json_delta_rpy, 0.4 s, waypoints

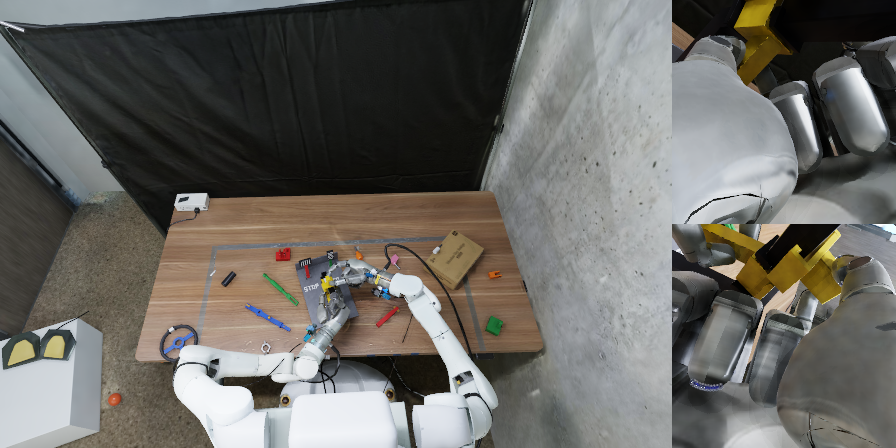R 486 16 212, -34 91 -24, -86 -20 47, 22, tips -39 -150 230, -39 -181 233, -13 -144 130, 6 -146 130, 25 -150 123. L 492 24 134, 94 25 22, 25 -97 3, 11, tips -32 152 232, -33 171 232, -12 143 138, 9 144 134, 28 149 125. Camera -86 2 1391, 56 -1 -83, -4 -100 -2

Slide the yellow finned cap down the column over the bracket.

{"right": {"position": {"x": 2.5, "y": -1.1, "z": -2.5}, "rotation": {"roll": -0.1, "pitch": 0.0, "yaw": 0.1}, "grip": 0.00, "thumb": {"thumb_x": -0.3, "thumb_y": 0.6, "thumb_z": 0.2}, "index": {"index_x": 0.1, "index_y": 0.5, "index_z": -0.1}}, "left": {"position": {"x": -0.1, "y": -0.2, "z": -0.1}, "grip": 0.00, "thumb": {"thumb_x": 0.0, "thumb_y": -0.1, "thumb_z": 0.0}, "index": {"index_x": 0.1, "index_y": -0.4, "index_z": -0.1}}}
